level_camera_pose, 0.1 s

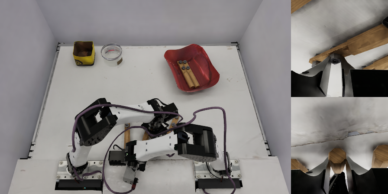R -13 961 260, 9 96 25, -96 1 28, 27. L 18 945 354, 1 100 0, -79 0 -61, 20. Camera 978, 0 87 49, 100 0 0
R497740315509596525404501528027 L505736339501600500421500439020

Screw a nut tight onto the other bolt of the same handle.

R497740315509596525404501528046 L505736339501600500421500439035
